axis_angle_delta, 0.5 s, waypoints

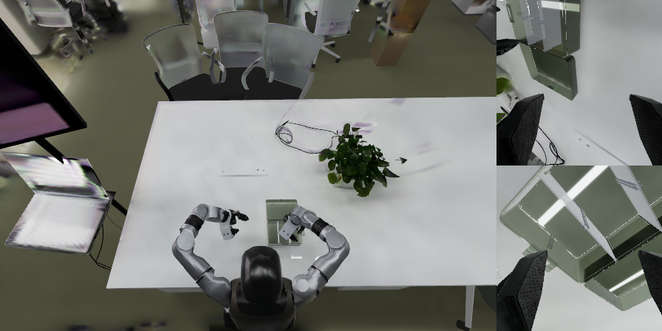R 293 -156 93, 6 4 -100, 65 75 7, 68. L 298 78 157, 12 -60 -79, 0 79 -61, 66. Camera -89 29 1192, 55 1 -83, 0 -100 -2

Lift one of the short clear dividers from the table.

right position: 0.4 -7.4 0.2; rotation: 0.04 0.02 -1.00 36.6; gripper: 6.8
left position: 0.0 0.0 0.0; gripper: 6.7
